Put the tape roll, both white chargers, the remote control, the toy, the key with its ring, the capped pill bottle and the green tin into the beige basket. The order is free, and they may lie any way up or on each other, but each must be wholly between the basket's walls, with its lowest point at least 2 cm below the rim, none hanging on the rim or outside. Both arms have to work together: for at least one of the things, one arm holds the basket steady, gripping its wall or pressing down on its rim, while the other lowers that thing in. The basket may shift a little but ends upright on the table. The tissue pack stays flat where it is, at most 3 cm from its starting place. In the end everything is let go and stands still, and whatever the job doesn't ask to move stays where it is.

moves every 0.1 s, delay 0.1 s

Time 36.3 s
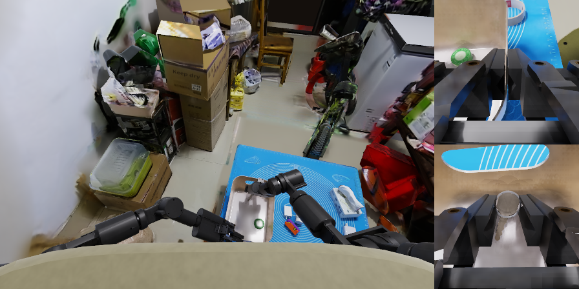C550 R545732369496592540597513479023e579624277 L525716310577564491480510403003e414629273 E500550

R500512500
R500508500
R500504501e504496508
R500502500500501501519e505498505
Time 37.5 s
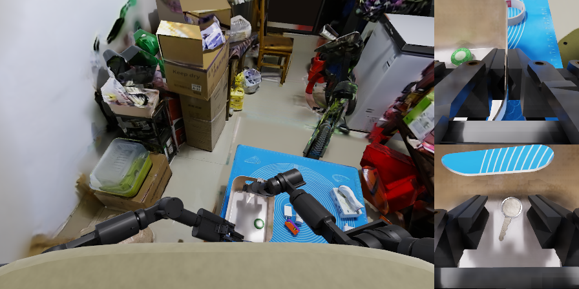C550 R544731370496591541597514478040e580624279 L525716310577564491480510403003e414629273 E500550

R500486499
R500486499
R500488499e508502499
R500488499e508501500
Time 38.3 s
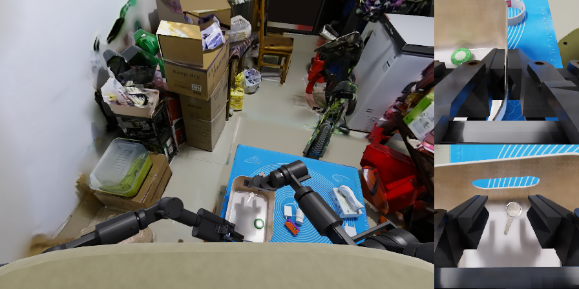C550 R544719370496591541597514478040e584626276 L525716310577564491480510403003e414629273 E500550

R500487499500500500506
R499486499500500500506
R499486500500500500505
R500486500
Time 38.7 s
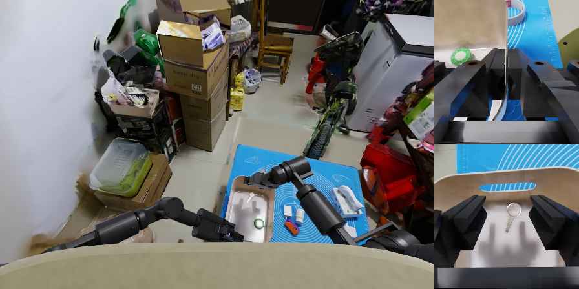C550 R544714370496591541597514478044e585627275 L525716310577564491480510403003e414629273 E500550

R500488499
R500488499
R499486499
R500486500
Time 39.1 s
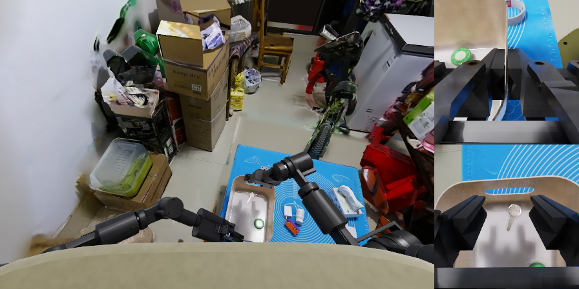C550 R544708370496591541597514478045e585627275 L525716310577564491480510403003e414629273 E500550

R500486500e505499504
R500487500
R499493500
R499498499
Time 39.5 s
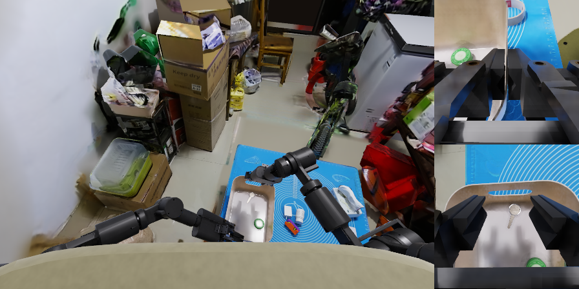C550 R545704370496591540597514478045e587627276 L525716310577564491480510403003e414629273 E500550

hold
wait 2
R505499501499500499500e498499501
R520498505497500496500e493497504
R538497506495500492500e487494506
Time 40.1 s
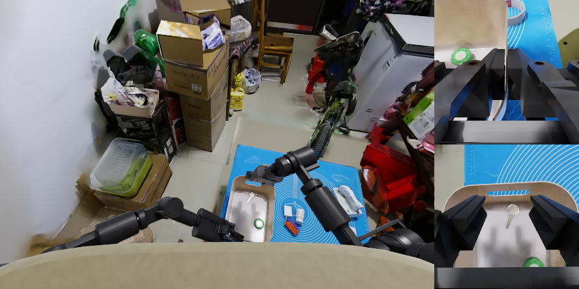C550 R547703370498592539597512478045e586626276 L525716310577564491480510403003e414629273 E500550

R550498500491500490500e482492508
R554502487486500491500e479490510
R551506474482500493500e479489510
R542509463481499496500e481489509
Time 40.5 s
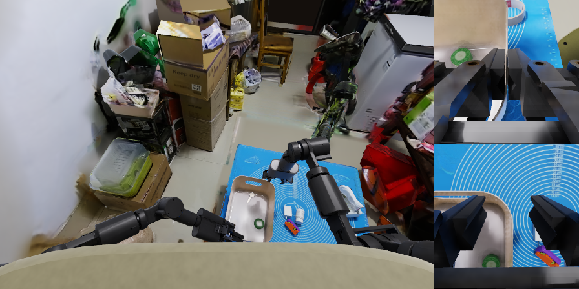C550 R568704368511597524598494480045e579623279 L525716310577564491480510403003e414629273 E500550

R530509458481498499500e484491507
R519508461484498501500e488492506
R510504475490499501500e492496502
R503501491497500501500e497498501
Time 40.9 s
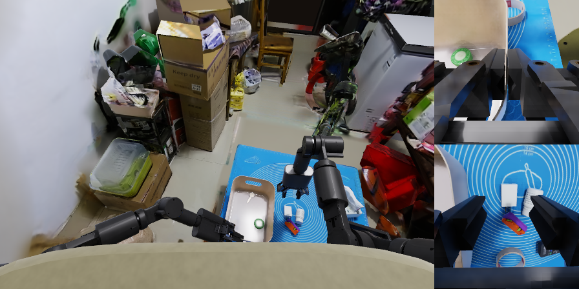C550 R581707352512599499598488485045e572619282 L525716310577564491480510403003e414629273 E500550

hold
hold
hold
hold
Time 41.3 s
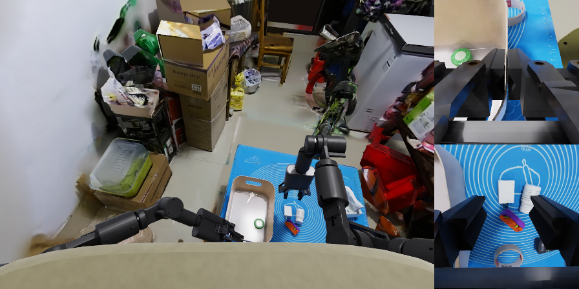C550 R581707351512599498598488485045e572619283 L525716310577564491480510403003e414629273 E500550

R500506500500500500505
R501512499500500500505
R502513499
R502513500e514504501
R501513499e516505501
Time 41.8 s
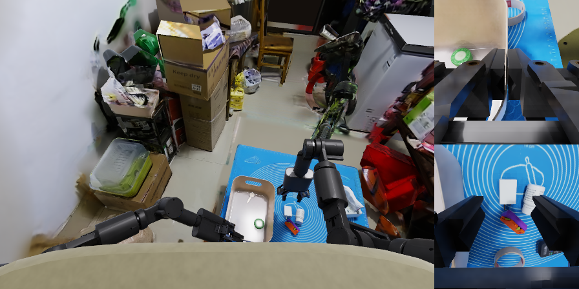C550 R581712351512599498598488486048e573619283 L525716310577564491480510403003e414629273 E500550

R502510499
R502511500
R502513500
R502513500
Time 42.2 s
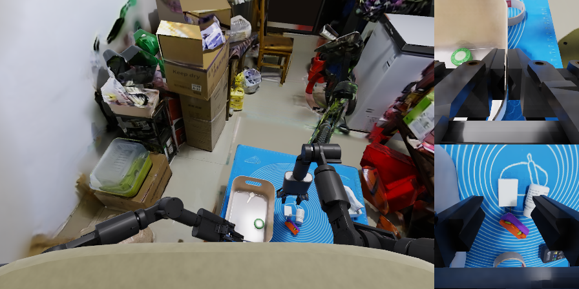C550 R582718350512599497598488486048e577621283 L525716310577564491480510403003e414629273 E500550

R502513500e511501503
R502513500e511500504
R502511499
R501510500500501500500
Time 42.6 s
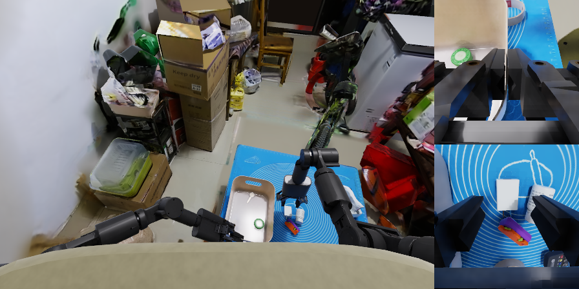C550 R583723350512599497598488486048e580621284 L525716310577564491480510403003e414629273 E500550

R502512500
R502513500
R502513500
R502513500
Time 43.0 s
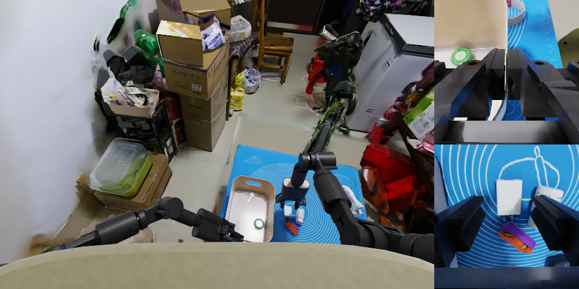C550 R583729350511599497598488485048e581620286 L525716310577564491480510403003e414629273 E500550

R502510500
R502510501
R502513500
R502513500
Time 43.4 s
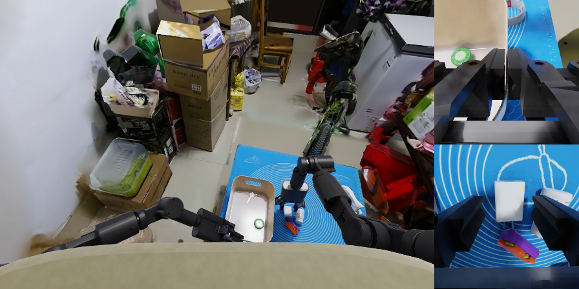C550 R584734350511599497598488485048e583619288 L525716310577564491480510403003e414629273 E500550

R502513500
R502512501
R502507501500500499494
R502504501500500499494
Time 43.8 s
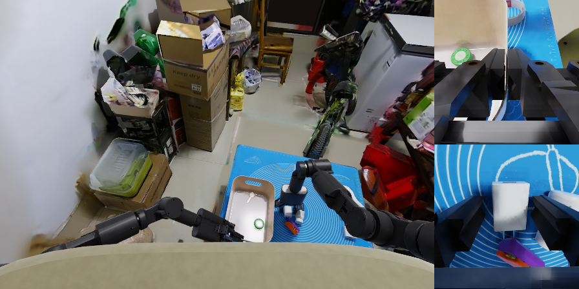C550 R584739349512599497598488485048e584615293 L525716310577564491480510403003e414629273 E500550

R501502501500500500489
R500500500500500500489
R500499501500500500489
R500500500500500500489
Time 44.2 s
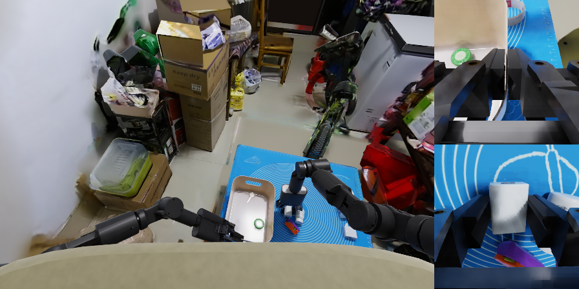C550 R585740349512599497598487485036e585613295 L525716310577564491480510403003e414629273 E500550

R500497500500501500494
R500494500500501500494
R500490499500500500494e500513485
R499488498500500500504e501514484
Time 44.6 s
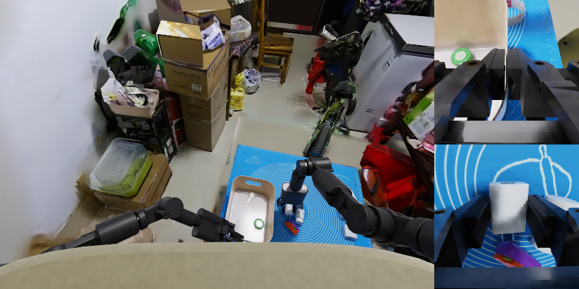C550 R585738351512599498598487484035e585615293 L525716310577564491480510403003e414629273 E500550

R499487499
R501493499
R500493500
R500488500
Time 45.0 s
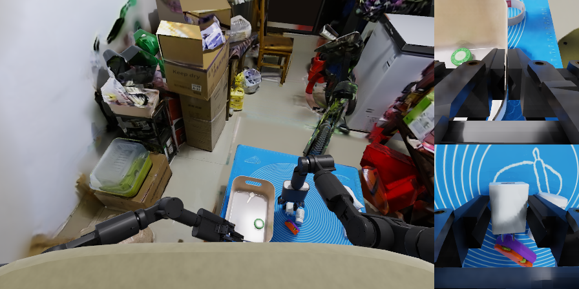C550 R585733350513599497598487484035e585619288 L525716310577564491480510403003e414629273 E500550

R500486499
R500492500
R500493500
R500488500
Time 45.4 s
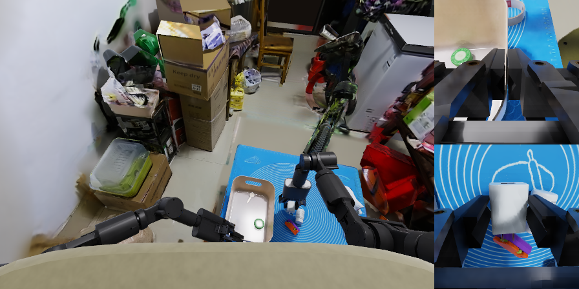C550 R585729350513599498598487484035e584621286 L525716310577564491480510403003e414629273 E500550

R499486499
R499492500
hold
hold
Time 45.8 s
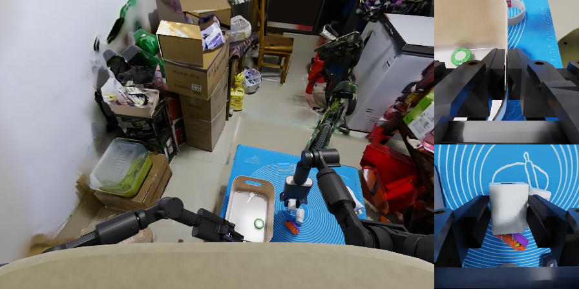C550 R585724351513599498598487484035e584622285 L525716310577564491480511403003e414629273 E500550

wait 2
R499496501501501500500e501501499
R496486504502506501500e500503496
R492474506504512501500e499504493
R486463505506515502500e499506489
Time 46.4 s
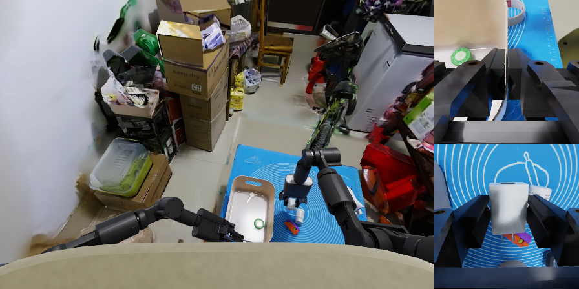C550 R584720351512599499597488477035e584623283 L525716310577564491480511403003e414629273 E500550

R480457501506517504500e498507487
R476454496506517505500e498507487
R474455492506515505500e499507487
R476460488505513505500e499506488
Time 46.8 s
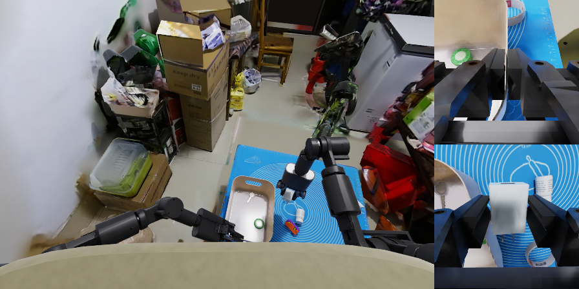C550 R575701352507600507588497452035e583625278 L525716310577564491480511403003e414629273 E500550

R481469488503510504500e499504491
R488482491502505503500e499502495
R495493497e500501497
hold
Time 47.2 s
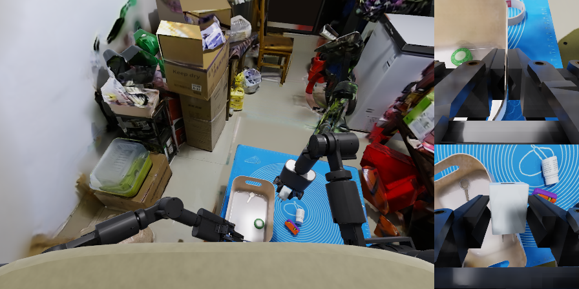C550 R568690348502599511581505442035e583627274 L525716310577564491480511403003e414629273 E500550

hold
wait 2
R497503501500501500500e498499501
R490513503500504501500e496499499
R480525505501506502500e494500496
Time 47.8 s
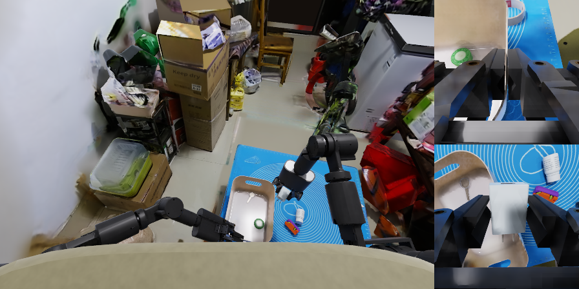C550 R566693348501599510579505439035e582627273 L525716310577564491480511403003e414629273 E500550

R471536505502508503500e491501493
R463543503503510504500e489501491
R457547498502511505500e488500491
R454548493502512506500e487500491
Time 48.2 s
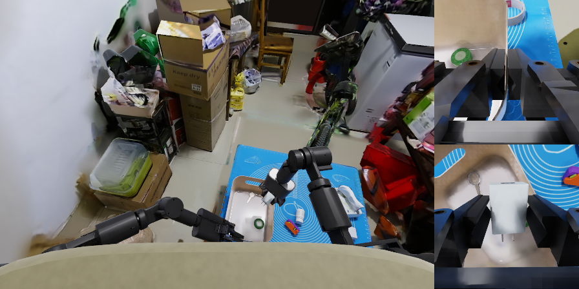C550 R551710349497599514568512428035e578627271 L525716310577564491480511403003e414629273 E500550

R453547488502511507500e488500490
R455541484502510507500e489500490
R461533484501509506500e491499492
R471525485500506505500e493499495
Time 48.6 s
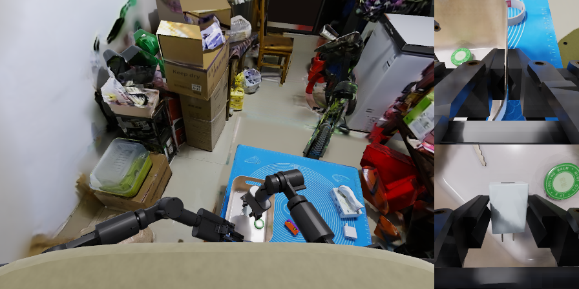C550 R532729342490598517553519417035e574627267 L525716310577564491480511403003e414629273 E500550

R483514491501503503500e496500496
R494505496e499500498
hold
hold
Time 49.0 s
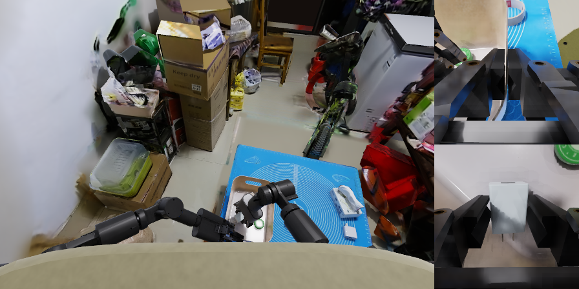C550 R528732340488598518550521416035e572627266 L525716310577564491480511403003e414629273 E500550

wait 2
R500505500
R500510500
R500511500
R500507500
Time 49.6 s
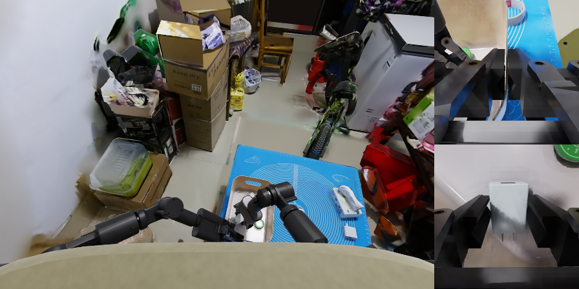C550 R528736339488598518550521416035e573627267 L525716310577564491480511403003e414629273 E500550

R500504501e507498508
R500505501e509498509
R501502501500500499514
R500499500500500500513
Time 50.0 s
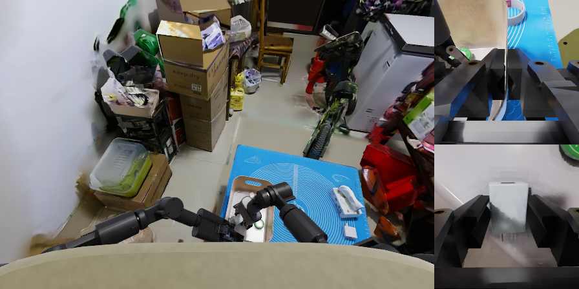C550 R528738339489598517550521416037e574626269 L525716310577564491480511403003e414629273 E500550

R500498500500500500510
hold
R500494500
R500488500
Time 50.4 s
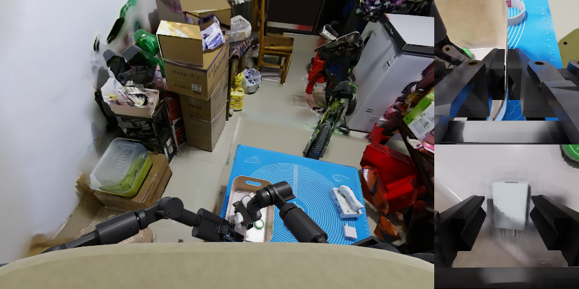C550 R527737340488598518550521416046e574626269 L525716310577564491480511403003e414629273 E500550

R499488500e509503500
R500488499e511503501
R501487500
R500486500
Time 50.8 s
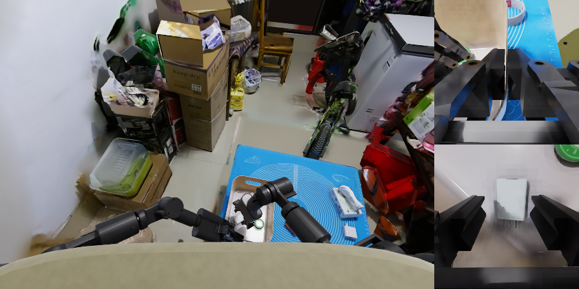C550 R527730340489598518550521416046e577627269 L525716310577564491480511403003e414629273 E500550

R500492499
hold
hold
hold
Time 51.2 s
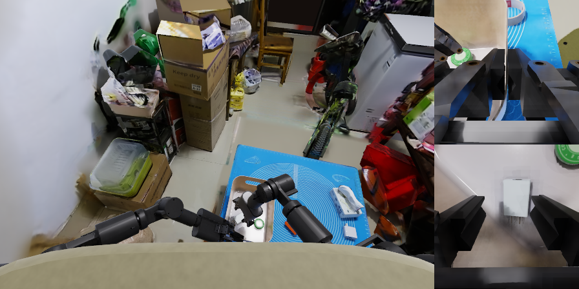C550 R527728340488598518550522416046e578628269 L525716310577564491480511403003e414629273 E500550

hold
R504498501500499500500e502500501
R512492504499497498500e506500503
R523483507498494496500e509500506
R532474509498491496500e513500507
R538468508497490495500e516500509
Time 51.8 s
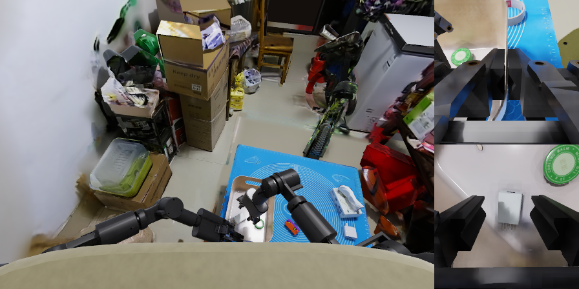C550 R536722342491599515559517421046e581628271 L525716310577564491480511403003e414629273 E500550

R540463506496489495500e517499511
R540460503496487496500e519499511
R539459498496487496500e519499510
R536461495497487496500e518498509
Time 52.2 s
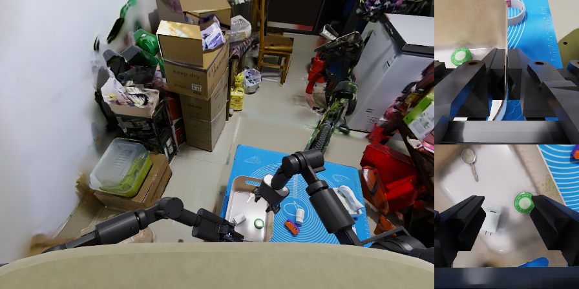C550 R551707343496600508572509432046e588628274 L525716310577564491480511403003e414629273 E500550

R529467494497489497500e515498508
R521474495498492498500e511498507
R513484497499495499500e507499504
R505495499e502499501
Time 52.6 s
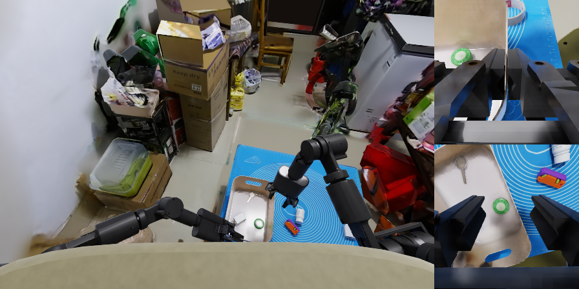C550 R562694341498600504582504443046e593627277 L525716310577564491480511403003e414629273 E500550

hold
hold
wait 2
R504504501500499500500e502500500
R515518504499496500500e508501500
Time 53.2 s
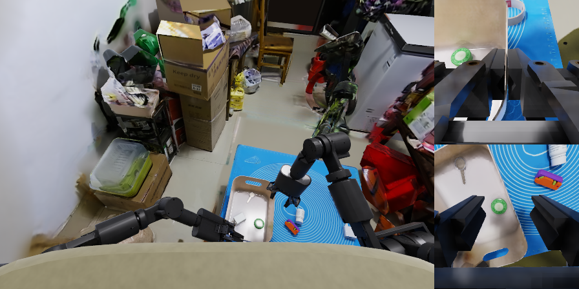C550 R563694341499600504583504444046e595627278 L525716310577564491480511403003e414629273 E500550

R529533506498492499500e514502499
R541544505497491499500e519502498
R549550503498491499500e523502497
R554549501499491499500e525502496
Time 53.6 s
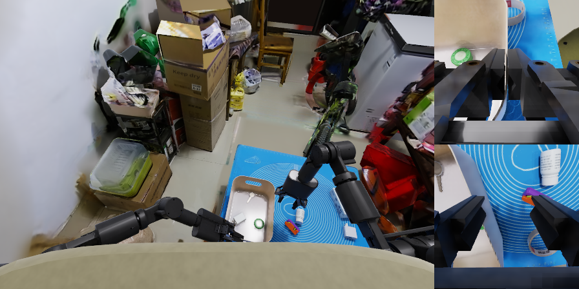C550 R577709344499600501589501455046e601628277 L525716310577564491480511403003e414629273 E500550

R553544499499492499500e522501497
R544533497499495499500e517500498
R528520497e511500499
R510507499e504500499
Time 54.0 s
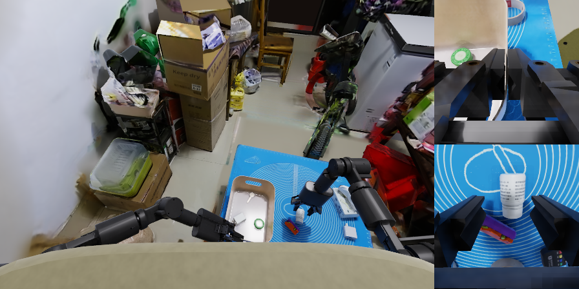C550 R597725344500600499594499465046e609628276 L525716310577564491480511403003e414629273 E500550

hold
hold
hold
hold
R499503501500498500515
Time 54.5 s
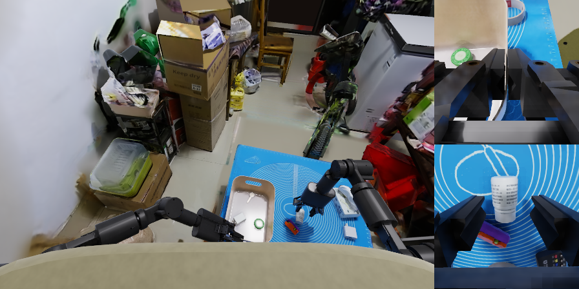C550 R598727343501600499593499465046e610628276 L525716310577564491480511403003e414629273 E500550

R498506503500498500515
R499510502500499500511
R500512501
R500513501
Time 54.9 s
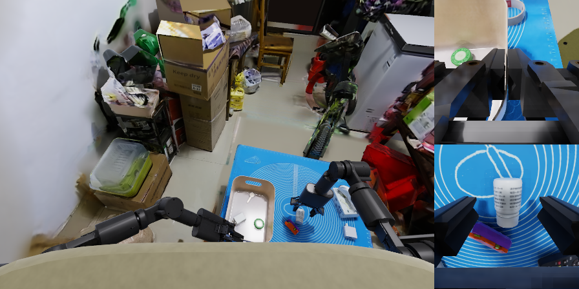C550 R597730344500600499594500467060e609628277 L525716310577564491480511403003e414629273 E500550

R500513501
R499513500
R500513499
R500511500
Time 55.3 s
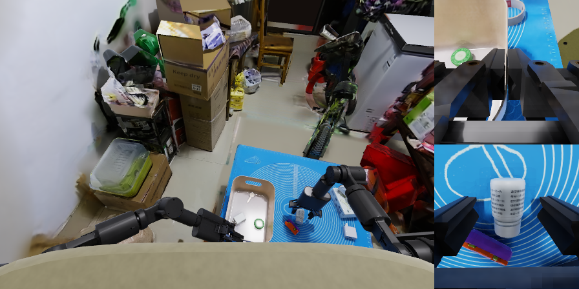C550 R597736344500600499594499467060e607627278 L525716310577564491480511403003e414629273 E500550

R500508501
R500506501500500500494
R500504500500500500494
R500502500500500500489
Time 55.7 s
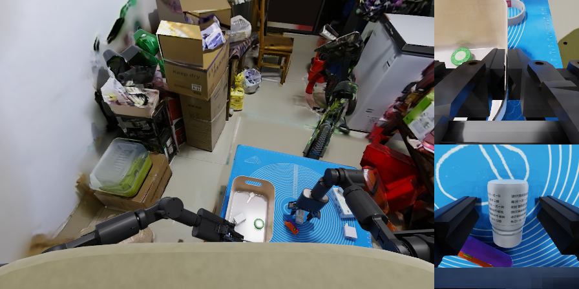C550 R597740344500600499594499467054e606626280 L525716310577564491480511403003e414629273 E500550

R500501500500500500489
R500500500500500500489
R500499500500500500489
R500496500500500500489
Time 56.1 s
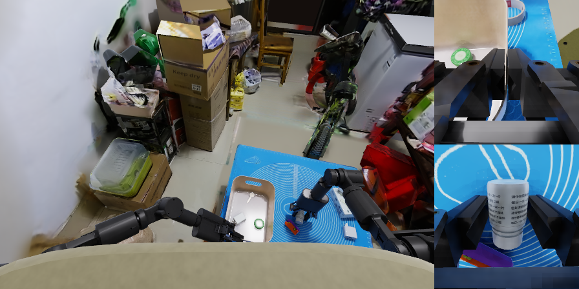C550 R597740344500600499594500467039e606626280 L525716310577564491480511403003e414629273 E500550

R500494500500500500489
R500490500500500500489
R500487499500500500494
R500486500500500500494
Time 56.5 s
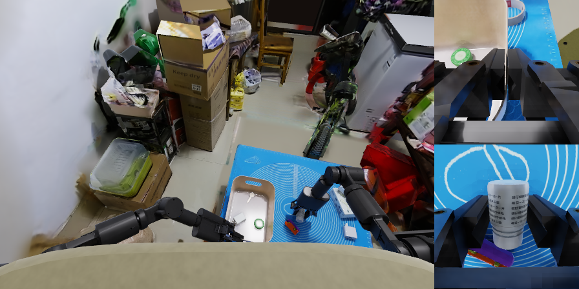C550 R597735345500600500594500467035e607627279 L525716310577564491480511403003e414629273 E500550

R500487500500501500494
R500486500500500500504
R500492500
hold
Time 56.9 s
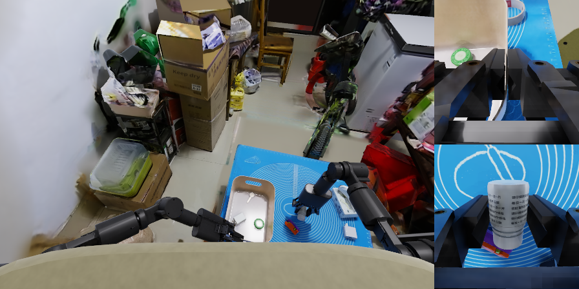C550 R597731345500600500594500467035e608627277 L525716310577564491480511403003e414629273 E500550

hold
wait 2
R494495500500501500500e498500500
R481484499499504501500e493501500
R466471496498506501500e487501499
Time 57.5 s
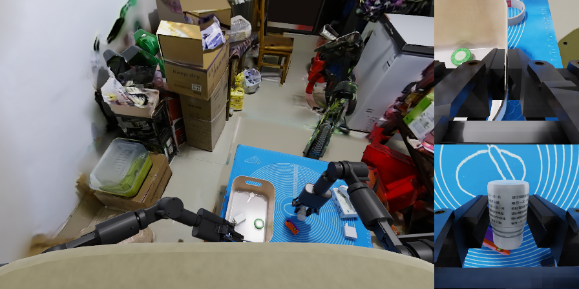C550 R595729344500600499594500465035e607628277 L525716310577564491480511403003e414629273 E500550

R456459492499508500500e483501499
R453452489499509499500e481501498
R456450485499510499500e480500499
R461453483499510499500e481500499
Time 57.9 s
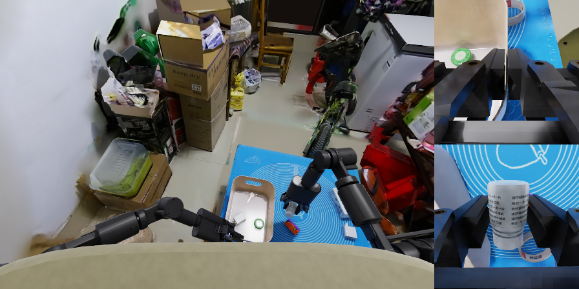C550 R577711340500600497588498452035e601628276 L525716310577564491480511403003e414629273 E500550

R472463485500508499500e485499499
R484477491500505500500e491500499
R494492496e496500500
R499498499
